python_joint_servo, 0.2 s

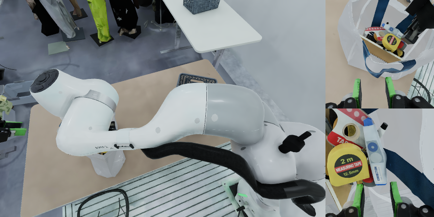R joints 40 38 24 -63 -15 95 70, 420 172 186, 1 -5 -100, -14 -99 4, 33. L joints -47 -39 47 -125 -7 111 53, 467 381 339, 17 -57 -81, -85 -51 17, 33. Camera 133 20 774, 48 -17 -86, -35 -94 -1
right.servo_j([0.692, 0.660, 0.424, -1.100, -0.264, 1.653, 1.222])
right.gripper.move(0.033)
left.servo_j([-0.815, -0.681, 0.822, -2.190, -0.126, 1.940, 0.930])
left.gripper.move(0.033)

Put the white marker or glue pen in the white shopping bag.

right.servo_j([0.693, 0.654, 0.424, -1.102, -0.267, 1.651, 1.225])
right.gripper.move(0.038)
